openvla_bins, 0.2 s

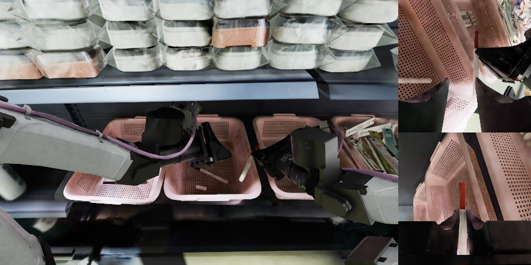R 164 61 565, -18 -30 94, 58 73 35, 10. L 62 59 542, 77 -13 62, 58 -24 -78, 38. Camera 532, -1 -76 -65

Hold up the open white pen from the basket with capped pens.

122 128 129 127 126 124 0 131 127 129 127 129 129 111
